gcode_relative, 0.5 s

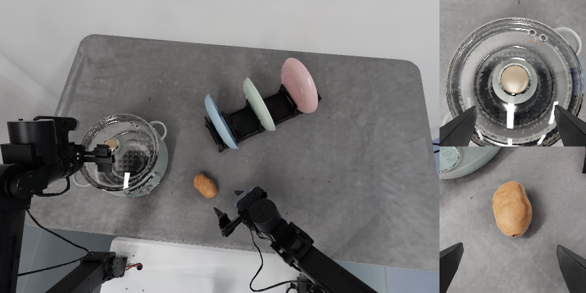R 216 -17 91, 37 68 -63, 66 -67 -33, 84. L 287 318 260, 46 2 -89, 4 -100 0, 69. Camera 157 -5 812, 30 4 -95, 10 -99 -1

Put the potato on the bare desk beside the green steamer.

M2
